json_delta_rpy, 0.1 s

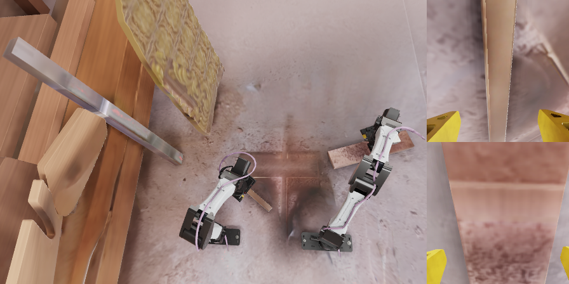R 414 -439 53, 5 -2 -100, -96 -29 -4, 93. L 205 105 62, 7 -21 -97, 77 -60 19, 63. Camera -120 0 1420, 37 18 -91, 7 -98 -17

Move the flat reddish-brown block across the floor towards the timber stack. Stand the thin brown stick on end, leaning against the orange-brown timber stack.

{"right": {"position": {"x": 0.0, "y": 0.0, "z": -5.9}, "rotation": {"roll": 0.3, "pitch": 0.5, "yaw": 0.0}, "grip": 1.00}, "left": {"position": {"x": 0.3, "y": 0.0, "z": -10.4}, "rotation": {"roll": 1.1, "pitch": 2.5, "yaw": -0.2}, "grip": 0.65}}
